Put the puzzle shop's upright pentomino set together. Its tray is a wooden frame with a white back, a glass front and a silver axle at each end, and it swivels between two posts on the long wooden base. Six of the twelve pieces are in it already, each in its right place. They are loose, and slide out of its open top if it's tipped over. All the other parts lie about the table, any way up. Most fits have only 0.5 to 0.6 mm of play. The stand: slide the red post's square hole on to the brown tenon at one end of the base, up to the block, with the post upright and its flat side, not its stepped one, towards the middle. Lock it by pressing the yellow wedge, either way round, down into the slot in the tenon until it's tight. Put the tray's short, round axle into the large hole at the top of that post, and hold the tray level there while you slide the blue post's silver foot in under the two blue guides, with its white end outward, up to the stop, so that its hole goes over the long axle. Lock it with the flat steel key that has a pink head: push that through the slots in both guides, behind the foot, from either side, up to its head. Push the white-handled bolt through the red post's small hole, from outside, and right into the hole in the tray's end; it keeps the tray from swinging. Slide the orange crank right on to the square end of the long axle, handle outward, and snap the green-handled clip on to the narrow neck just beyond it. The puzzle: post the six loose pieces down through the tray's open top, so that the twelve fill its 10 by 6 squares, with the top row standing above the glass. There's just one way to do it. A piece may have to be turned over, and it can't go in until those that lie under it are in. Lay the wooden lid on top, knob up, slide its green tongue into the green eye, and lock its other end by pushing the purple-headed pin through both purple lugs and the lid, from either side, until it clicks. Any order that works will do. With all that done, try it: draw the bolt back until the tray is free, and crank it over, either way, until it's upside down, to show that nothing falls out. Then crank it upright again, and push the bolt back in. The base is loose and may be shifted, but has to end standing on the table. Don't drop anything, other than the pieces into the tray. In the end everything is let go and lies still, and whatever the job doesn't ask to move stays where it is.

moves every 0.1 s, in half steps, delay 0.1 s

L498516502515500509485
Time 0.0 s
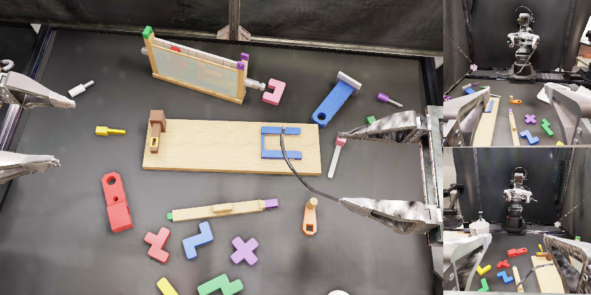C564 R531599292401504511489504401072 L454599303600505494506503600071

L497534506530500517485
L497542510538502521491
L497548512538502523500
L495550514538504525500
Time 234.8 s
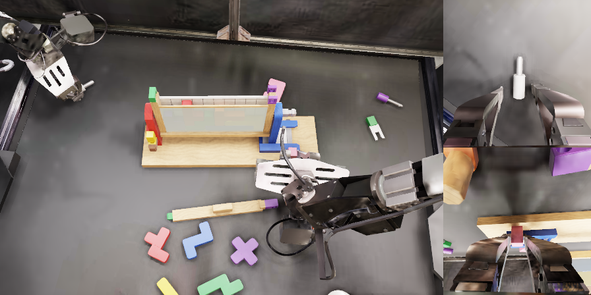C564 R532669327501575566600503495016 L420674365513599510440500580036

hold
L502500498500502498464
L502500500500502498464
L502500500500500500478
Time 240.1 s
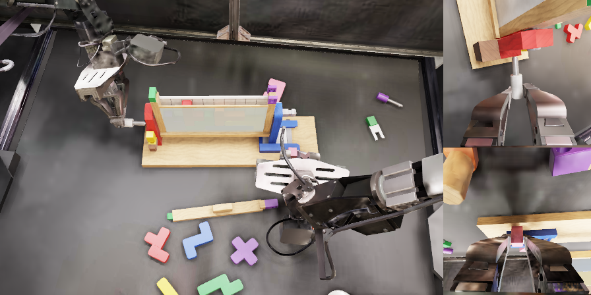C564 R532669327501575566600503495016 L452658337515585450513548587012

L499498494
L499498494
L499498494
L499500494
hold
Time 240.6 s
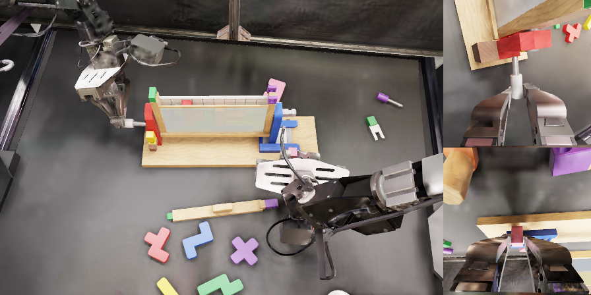C564 R532669327501575566600503495016 L452658337515585449513549586012

hold
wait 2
L504500500498496502490
L510502499496494504490
L510500499498494504490
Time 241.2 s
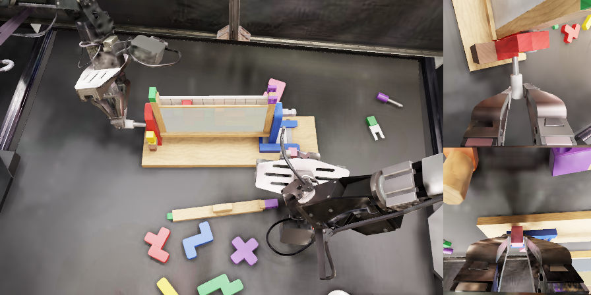C564 R532669327501575566600503495016 L453658336515584449513550586012

L506500499
L502500502
hold
L503498506
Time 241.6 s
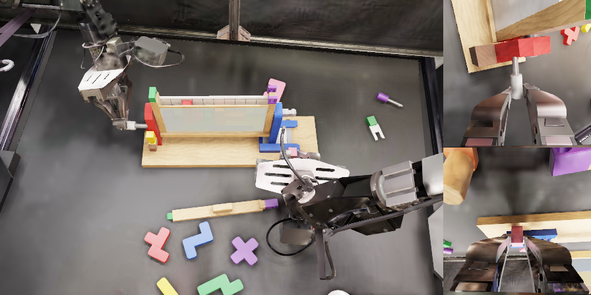C564 R532669327501575566600503495016 L454658336514584448512551585012

L503498506
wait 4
L504500502500498498490
L508502499
L510502501
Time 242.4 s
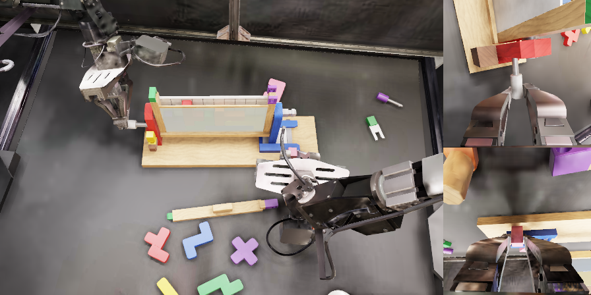C564 R532669327501575566600503495016 L454658336515584448511550586012

L512500501
L514498499
L514498497
L512498497
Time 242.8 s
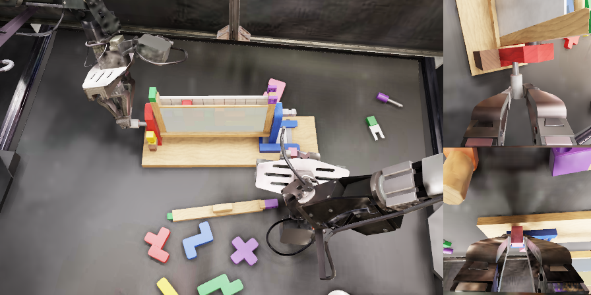C564 R532669327501575566600503495016 L455658337515584448510551586012

L510500497
L508502495
L504500498
hold
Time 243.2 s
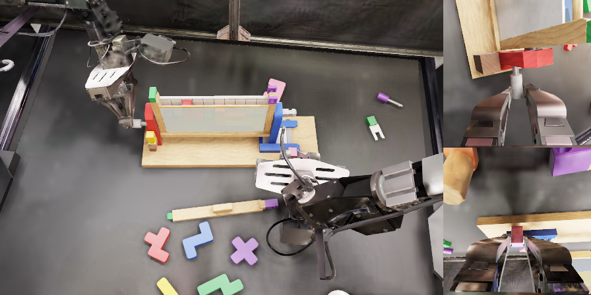C564 R532669327501575566600503495016 L456658337516584448510551586012

L502500496
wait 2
L506500497
L512498499498500500490
L512500499
L514500499
L516498499
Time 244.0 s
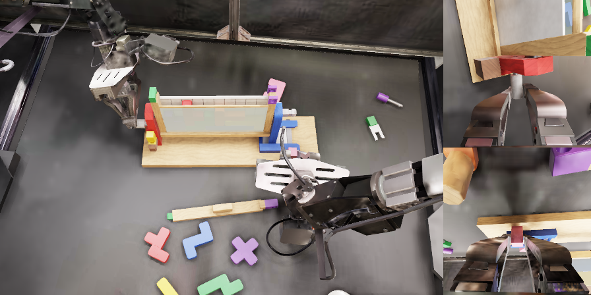C564 R532669327501575566600503495016 L458658337516584448510551585012

L514500499
L512500497
L514498499
L514498497
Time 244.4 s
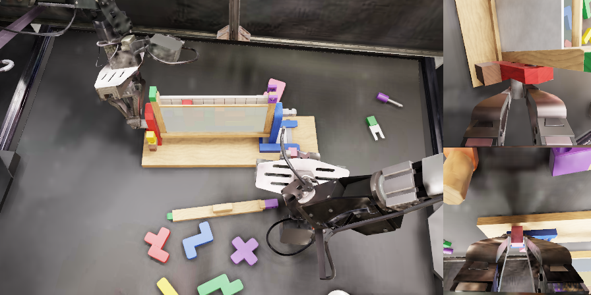C564 R532669327501575566600503495016 L460658336515584448510551585012

L512498497
L512498499
L510498497
L508498497
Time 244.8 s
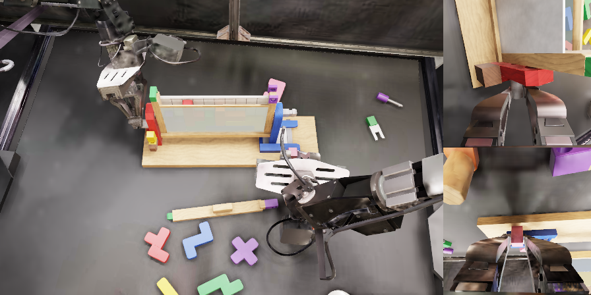C564 R532669327501575566600503495016 L460658336515584447509552585012

L510498497
L510498497
L510498497
L510498497
R500500500500500500514 L504500500500500498514
R500498502500500500511 L500500500500500500513
R500498502500500500509 L500500500500500500511
R496494504
R495474486 L493478517
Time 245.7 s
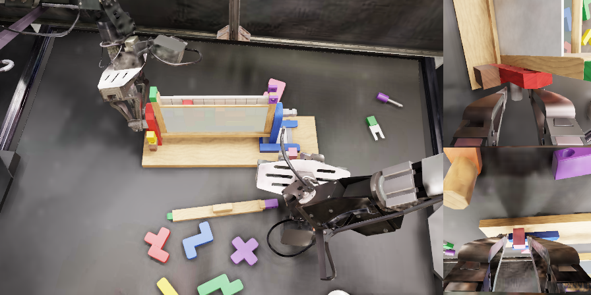C564 R532669326502575566600503494026 L461658336515584447510552585024

R493454468 L489454533
R493434460 L488434541
R489424461 L486422545
R488444479 L491444531
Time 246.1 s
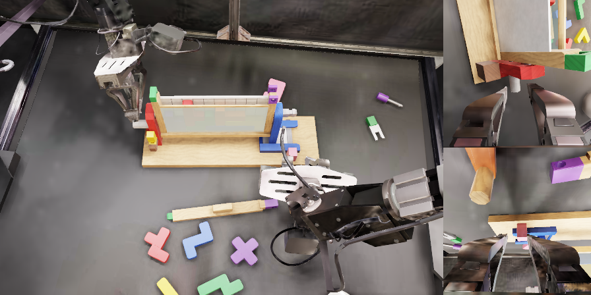C564 R534663321504575566600501493026 L460650340513583446510553584024

R485464491 L494468519
R486478499 L495484512
R486482501 L497486510
R484482501 L497488512
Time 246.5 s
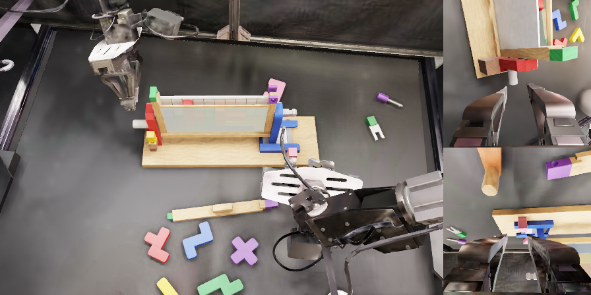C564 R534660319504575566600501493026 L459647341514583446510553584024

R484482501 L497490510
R486486499 L499496506
R492490501
hold
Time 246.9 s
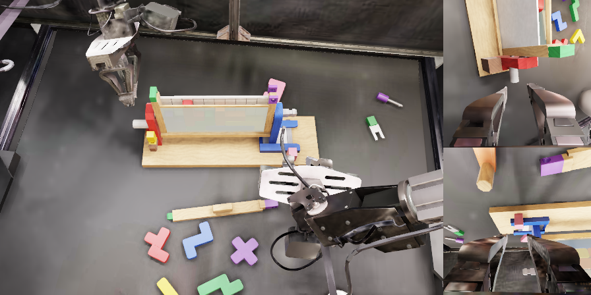C564 R532658319502575566600503494026 L459646342515584447509552585024

hold
hold
hold
hold
L508464475508492495515
